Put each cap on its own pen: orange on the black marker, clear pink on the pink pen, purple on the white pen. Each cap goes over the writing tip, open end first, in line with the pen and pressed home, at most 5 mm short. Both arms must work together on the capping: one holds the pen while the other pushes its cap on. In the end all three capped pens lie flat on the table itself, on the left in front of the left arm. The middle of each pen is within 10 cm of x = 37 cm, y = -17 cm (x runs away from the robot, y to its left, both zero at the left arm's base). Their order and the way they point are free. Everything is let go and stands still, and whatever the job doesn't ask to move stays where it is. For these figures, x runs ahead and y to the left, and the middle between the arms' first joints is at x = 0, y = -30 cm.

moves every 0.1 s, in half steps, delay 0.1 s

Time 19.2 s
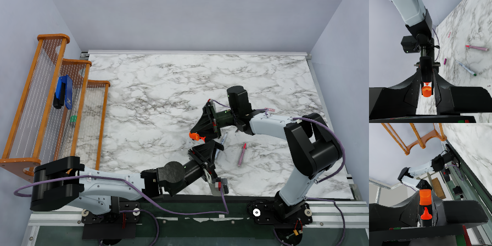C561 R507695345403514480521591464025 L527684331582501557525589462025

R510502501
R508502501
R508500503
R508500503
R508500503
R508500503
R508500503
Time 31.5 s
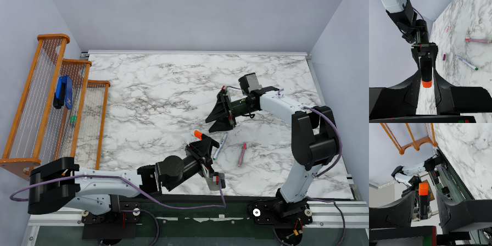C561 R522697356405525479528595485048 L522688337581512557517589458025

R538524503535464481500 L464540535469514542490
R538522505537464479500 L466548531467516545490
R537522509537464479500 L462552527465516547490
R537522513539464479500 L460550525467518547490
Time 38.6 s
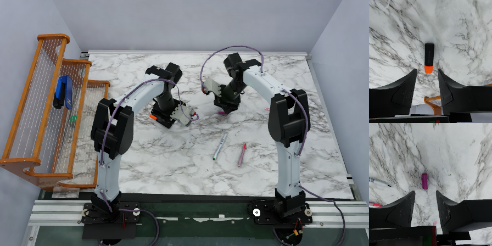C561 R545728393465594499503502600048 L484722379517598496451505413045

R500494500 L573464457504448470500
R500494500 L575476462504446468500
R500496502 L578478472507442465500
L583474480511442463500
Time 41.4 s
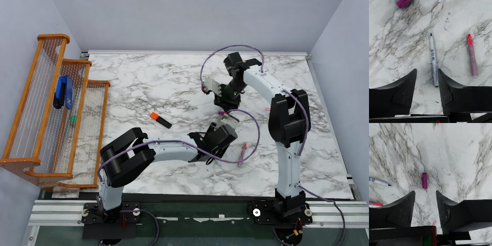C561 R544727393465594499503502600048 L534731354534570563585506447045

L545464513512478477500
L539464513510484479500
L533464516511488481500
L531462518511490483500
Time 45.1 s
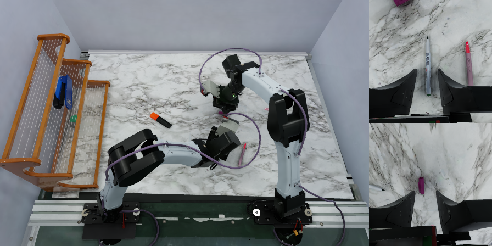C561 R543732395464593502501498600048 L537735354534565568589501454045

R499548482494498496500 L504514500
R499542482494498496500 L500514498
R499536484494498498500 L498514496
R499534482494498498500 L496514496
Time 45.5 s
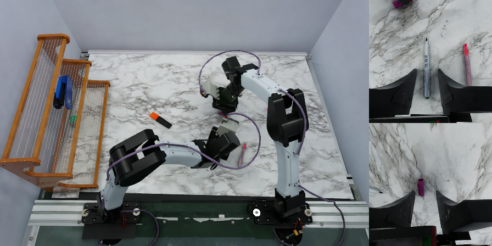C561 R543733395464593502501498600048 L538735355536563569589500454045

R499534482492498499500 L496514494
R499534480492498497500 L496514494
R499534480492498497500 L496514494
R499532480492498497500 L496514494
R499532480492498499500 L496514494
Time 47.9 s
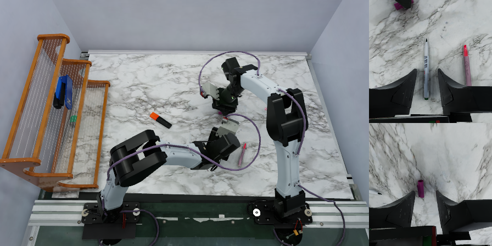C561 R543735394465594501501499600048 L538735355535561571589500455045

R497532484 L494512494
R497524490 L494514494
R497522490 L494514494
R495522490 L494512494
R497522490 L494512494
R497522490 L494514494
R497522490 L494514494
R495522490 L494514494
R497514490496498498477 L494508494496500504479
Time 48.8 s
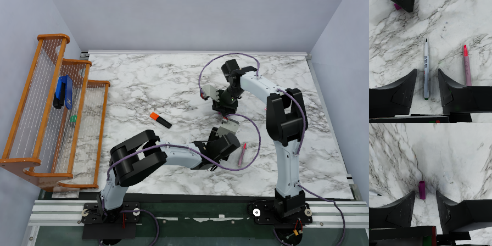C561 R543737394465594500501500600048 L538735355535561571589500455045

R497506490496498498477 L494504494496500504479
R497506490496498498460 L494504494496500504460
R497506490496498498473 L494504494496502504473
R495506490498498498482 L493506492496502504483
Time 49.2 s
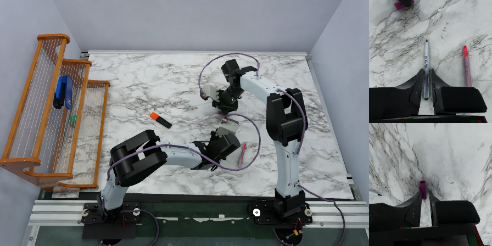C561 R543737393465594500500500600011 L539735355535561571590499456010

R495506492498498500490 L494506494496502504490
R495508492498498498490 L494504494496502504490
R497508492498498498490 L494504494496502504490
R497492492 L494488494496502504490
R497476492 L493470492496502504490
R496444494504496502490 L474436502492508503490
R492412501512492503490 L457404509488514499490
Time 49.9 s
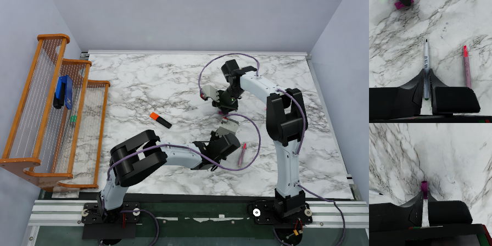C561 R544736392466594498500502600011 L538735355535562570590500456010

R486408505521490507490 L437394521485522493490
R483406509531486508490 L428388535487524485490
R481414513535486509490 L427398540489530481490
R487440509529488508490 L457426521493528484490
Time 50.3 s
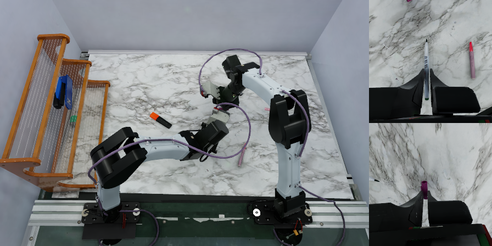C561 R542726394463593505496493600011 L526725359540568562587493452010

R488464507527488506490 L461436515493532484490
R489476509527488506490 L459436515493536482490
R487474509531486508490 L443430522490538479490
R483464515537484509490 L431418537492538475490
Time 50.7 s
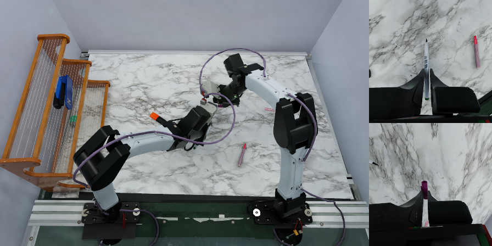C561 R542725393461591511490484598010 L517724362548572550582484445010

R480456522541484511490 L434416535494540472490
R478456524541484513490 L441424522494544474490
R478460524543484513490 L445426518492548475490
R476462522543482513490 L445420522494548472490
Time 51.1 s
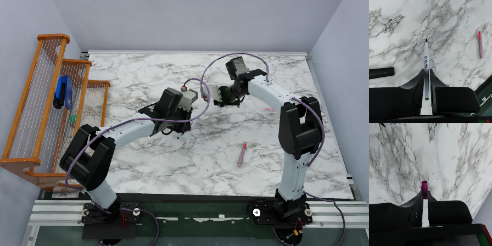C561 R541722395457588521485470594010 L503721368558573538575471441010

R475462520541484513490 L454412529498546470490
R470456524543482515490 L457420537496548468490
R468454524547480519490 L454438535490552469490
R469456520541482517490 L468448522492546473490
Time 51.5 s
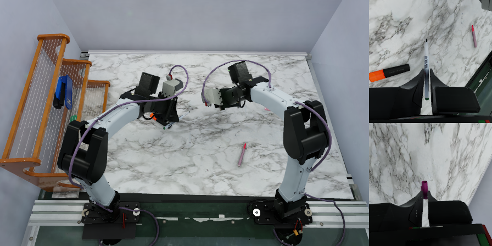C561 R540722397453583531480456588011 L493714376570568524563459434010

R465454519543480517490 L494456529490546473490
R461450521547480519490 L520458529492546471490
R463454517541482517490 L534454530496540472490
R461456509537484515490 L539464515500528476490
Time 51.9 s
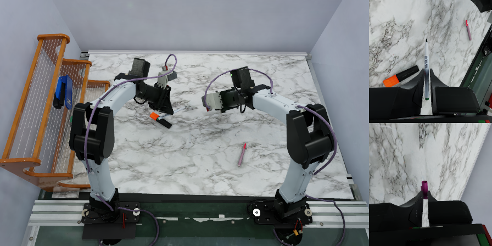C561 R537721397447576538475443579011 L492715385577563507548449429010

R461452509533486514490 L540462497503520482490
R462454505529488514490 L544454503507514483490
R466458501525490512490 L549454512511512483490
R470460500523492512490 L545458511509510483490
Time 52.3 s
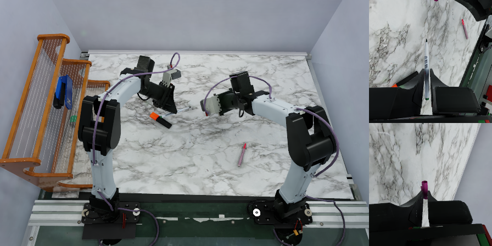C561 R534720398443571542473436572011 L496717384579562501544445428011

R474464500521492510490 L539458513509508485490
R476464498519492511490 L536454519511506485490
R478464500519494511490 L536450521513504483490
R480464497517494511490 L536452521513504483490
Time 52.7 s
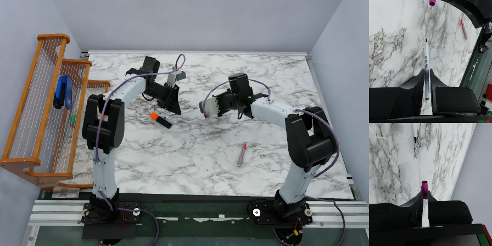C561 R532719398442568544473432568011 L499718384579562499542445428011

R478464496517494509490 L536454519511504485490
R482464497515494509490 L529454518511504485490
R484466497515494509490 L523452516511504485490
R488468499513496509490 L519450517511504485490
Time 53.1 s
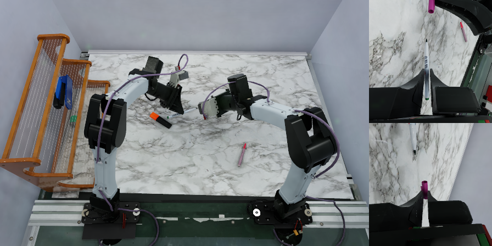C561 R530719398441566545473430566011 L501719385579561499542444429011

R490470497511496507490 L517448515511504487490
R490468497511496507490 L515448515511506487490
R490468497511496507490 L515450515511506487490
R490470497509498507490 L515450513511506487490
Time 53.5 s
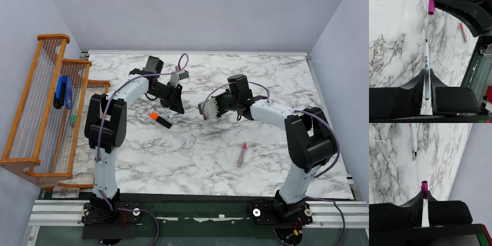C561 R530719398440566546472430566011 L501718386579561500542445428011

R490470497509498507490 L515454509509506487490
R490470497509498507490 L515454507509506487490
R490470497509498507490 L513454507509504487490
R490470497509498507490 L513454507509504487490
R490470497509498507490 L513454507509506487490
R490472499509498507490 L513454507509506487490
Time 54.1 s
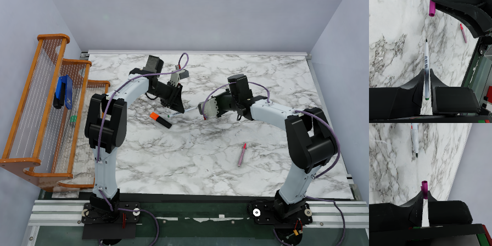C561 R530717398440565546473429565011 L502719386579561500542445428011

R492482499506498506490 L515454507509506487490
R496494500 L515454507509506487490
R498504498 L515454507509506487490
R498504498 L515454507509506487490
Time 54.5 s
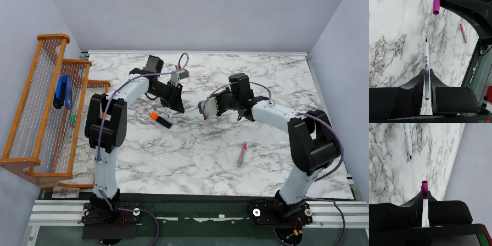C561 R529714398438562548474426562011 L502719386579561500542445428011

R498504498 L513454507509506487490
R498504498 L513452507509506487490
R500504498 L513456507509504487490
R500504498 L510460505507504489490
R500504498 L510462505507504489490
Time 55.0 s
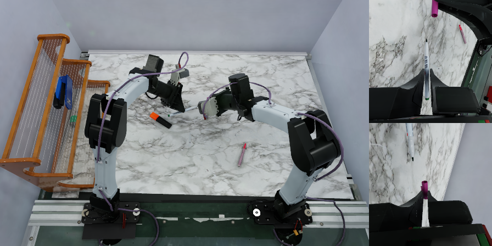C561 R529714398438562548474426562011 L502718386580560500541445428011

R500504498 L510460505507504489490
R500504498 L510462505507504489490
L510462505507504489490
L510462505507504489490
L510462505507504489490
L510462505507504489490
L508464505507504491490
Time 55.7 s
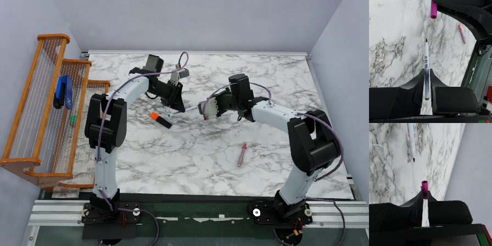C561 R529715398438562548474426562011 L502717386581559499540444427011

L506470504508504493490
L502478502506502496490
L500484498
L500486500
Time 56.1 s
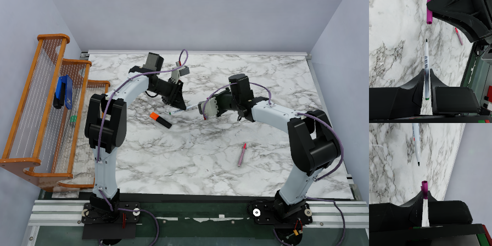C561 R529715398438562548474426562011 L503715387582557499538444426011

L500486500
R494514506500494498490 L494496498502498504490
R491524511502488496490 L492504497502498506490
R489530513504486496490 L490508495501496508490
R483530511504488496490 L490508495501496508490
R482526507502490496490 L490508495501496508490
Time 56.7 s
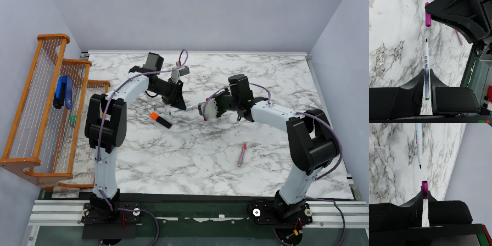C561 R528717397436562545471426561011 L503715387582557499538444426011

R482516505504494496490 L490508495501498508490
R478512502502494496490 L490508495501498508490
R476514500502496496490 L490506495500498506490
R482516501 L492504495
